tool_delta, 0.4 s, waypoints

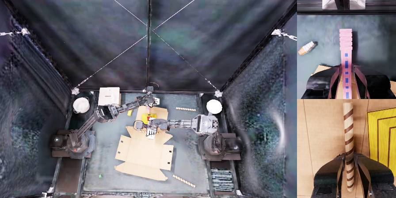R 38 1235 318, -16 99 1, 11 0 99, 11. L 20 1227 544, -5 95 32, 100 5 1, 16. Camera 1250, 2 90 43, 100 -2 0

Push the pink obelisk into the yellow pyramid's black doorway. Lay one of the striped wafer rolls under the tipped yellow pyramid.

R504499496500501499489 L503508488496501500484
